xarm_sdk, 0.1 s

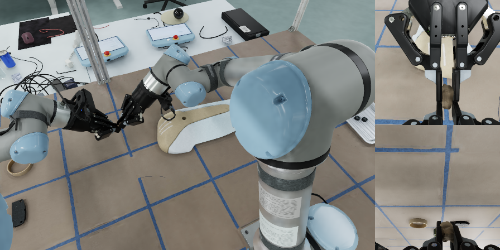R 562 -6 172, -1 71 -71, -100 -1 0, 17. L 562 17 159, 0 -71 -71, -100 -1 0, 16. Camera -3 1 828, 56 -26 -79, -41 -91 0
right.set_servo_cartesian([562.5, -6.5, 172.2, -180.0, 45.0, -89.5])
right.set_gripper_position(160)
left.set_servo_cartesian([562.4, 16.8, 159.0, 179.6, -45.2, -89.2])
left.set_gripper_position(151)

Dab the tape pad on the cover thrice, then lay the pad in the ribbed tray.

right.set_servo_cartesian([562.5, -6.5, 172.2, -180.2, 45.0, -89.7])
right.set_gripper_position(0)
left.set_servo_cartesian([562.4, 16.7, 159.2, 179.6, -45.2, -89.2])
left.set_gripper_position(377)
